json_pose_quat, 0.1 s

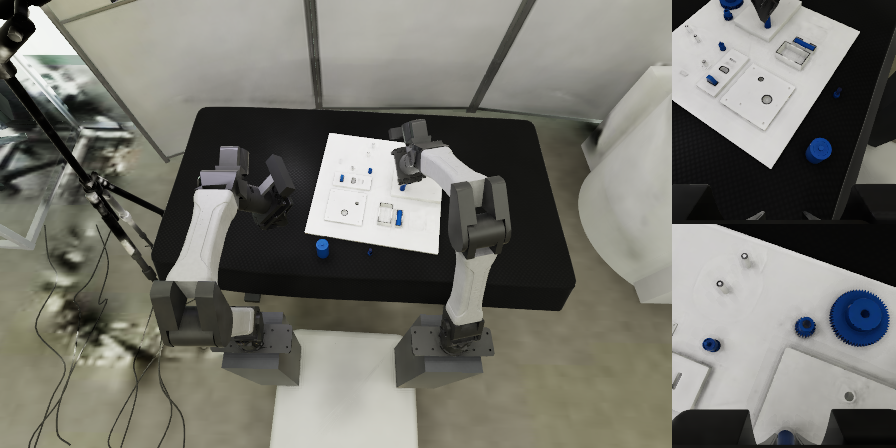R 449 -155 48, 49 11 -87, 21 -98 0, 13. L 258 177 168, 27 -61 -75, -91 -41 1, 30. Camera -175 28 955, 47 2 -88, 2 -100 -1
{"right": {"position": [0.449, -0.155, 0.048], "rotation": [0.029, -0.961, -0.101, -0.256], "gripper": 0.013}, "left": {"position": [0.258, 0.177, 0.168], "rotation": [0.197, 0.784, -0.508, 0.297], "gripper": 0.030}}

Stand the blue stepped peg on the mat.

{"right": {"position": [0.449, -0.155, 0.058], "gripper": 0.000}}
